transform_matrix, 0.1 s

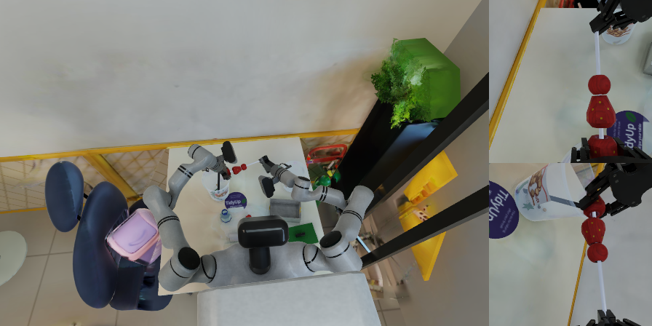R 497 -74 221, 75 36 -55, 49 25 83, 5. L 467 95 193, 25 -26 -93, -95 -23 -20, 40. Camera -148 41 1277, 52 -3 -85, -9 -100 -2
right matrix: -0.436 0.494 0.752 0.497 0.900 0.253 0.355 -0.074 -0.015 0.832 -0.555 0.221; gripper: 0.005
left matrix: 0.159 -0.954 0.254 0.467 -0.939 -0.226 -0.259 0.095 0.304 -0.198 -0.932 0.193; gripper: 0.040

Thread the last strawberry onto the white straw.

right matrix: -0.435 0.494 0.753 0.498 0.900 0.253 0.355 -0.074 -0.015 0.832 -0.555 0.221; gripper: 0.000
left matrix: 0.161 -0.954 0.253 0.468 -0.940 -0.226 -0.257 0.088 0.302 -0.196 -0.933 0.194; gripper: 0.000
